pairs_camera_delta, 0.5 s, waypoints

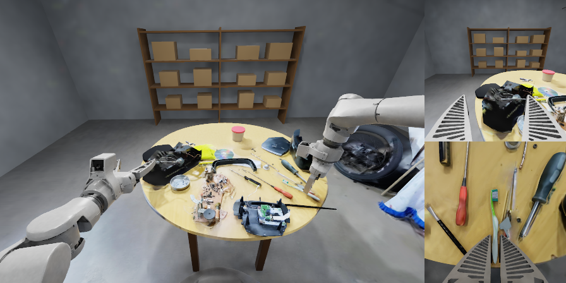R 415 208 746, -4 83 55, 71 -37 60, 16. L -282 78 637, 1 -28 96, 100 0 -1, 118. Base. Camera 590, -1 -86 -51

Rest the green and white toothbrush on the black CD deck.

R: position x=+0 y=+8 z=+4 grip=+1 | L: position x=+0 y=+0 z=+0 rotation rx=+0.0 ry=-0.1 rz=+0.0 grip=-1 | base forward=+0 left=+0 turn_left=+0.0
